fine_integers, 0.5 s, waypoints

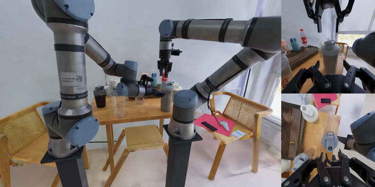R 257 -274 268, 0 0 -100, -98 -20 0, 58. L 231 -245 160, 43 -86 -26, -89 -45 0, 88. Camera -571 49 455, 92 -18 -34, -20 -98 0
25659,-27430,26816,-24277,19880,28,5759,23078,-24532,16005,17753,-10984,13651,8760

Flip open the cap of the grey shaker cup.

25789,-28142,23739,-24040,20262,-105,5796,25180,-28710,14909,17745,-11009,13670,8760
